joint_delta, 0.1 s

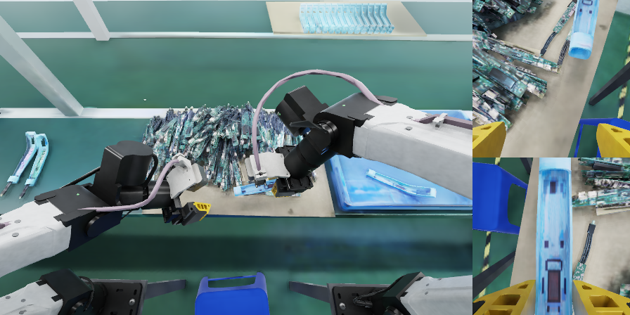R joints 33 96 68 -54 -19 -67, 243 -86 101, -7 35 -93, 98 20 1, 24. L joints -30 72 27 -2 30 24, 222 86 91, 27 -73 -63, -92 -38 5, 66. Camera 57 -1 559, 49 1 -87, 2 -100 -1

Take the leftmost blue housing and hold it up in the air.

R508513507506483486493 L464540501563546518499
